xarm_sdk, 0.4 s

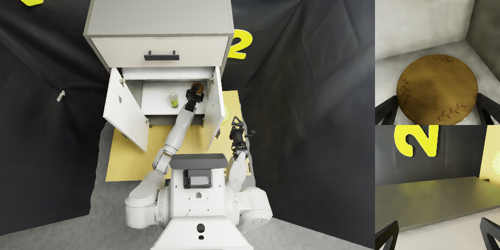R 445 -257 542, 94 -3 -34, -34 -3 -94, 89. L 787 -43 335, 86 -26 -43, -31 -95 -3, 86. Camera 60 31 1607, 33 0 -94, -2 -100 -1
right.set_servo_cartesian([445.1, -257.1, 542.4, -109.6, -2.2, -90.8])
right.set_gripper_position(840)
left.set_servo_cartesian([787.2, -43.4, 335.5, -175.9, -64.4, -21.5])
left.set_gripper_position(812)

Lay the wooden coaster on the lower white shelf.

right.set_servo_cartesian([444.2, -257.1, 544.3, -109.6, -2.2, -90.8])
right.set_gripper_position(846)
left.set_servo_cartesian([792.6, -38.9, 335.7, -175.0, -64.8, -21.6])
left.set_gripper_position(849)
